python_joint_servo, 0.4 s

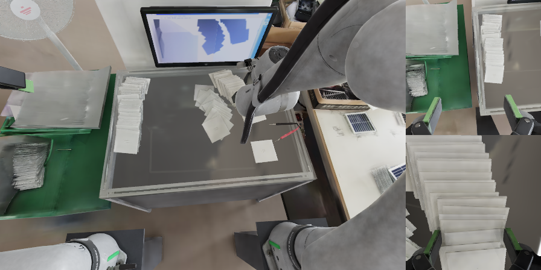R joints 8 27 -2 -135 -4 178 -4, 571 -245 22, 28 1 -96, 27 -96 7, 90. L joints 5 -63 7 -161 2 126 11, 345 362 398, 47 -1 -89, -1 -100 0, 91. Camera 75 -2 718, 43 -5 -90, -6 -100 3
right.servo_j([0.143, 0.469, -0.040, -2.352, -0.067, 3.102, -0.070])
right.gripper.move(0.090)
left.servo_j([0.079, -1.098, 0.123, -2.805, 0.035, 2.190, 0.193])
left.gripper.move(0.091)

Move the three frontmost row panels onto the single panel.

right.servo_j([0.118, 0.473, -0.025, -2.348, -0.067, 3.103, -0.083])
